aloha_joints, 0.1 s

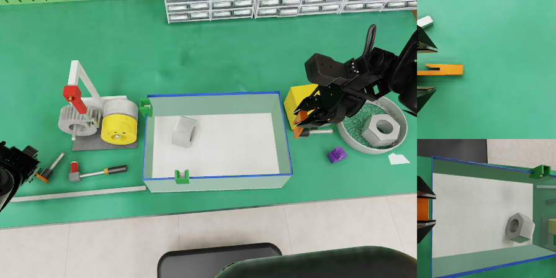R joints -82 -61 95 -103 -39 31 53, 471 -200 231, 3 48 -88, 100 -7 0, 26. L joints -50 66 -83 -78 135 -1 54, 477 546 68, 27 42 -86, 84 -54 0, 43. Camera 151 58 862, 41 -4 -91, -10 -99 0
[-0.865, 1.149, -1.441, -1.358, 2.350, -0.014, 0.937, 0.40, -1.432, -1.065, 1.660, -1.797, -0.678, 0.548, 0.923, 0.24]

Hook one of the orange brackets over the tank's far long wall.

[-0.865, 1.149, -1.441, -1.358, 2.350, -0.014, 0.937, 0.41, -1.444, -1.072, 1.655, -1.801, -0.681, 0.554, 0.934, 0.00]
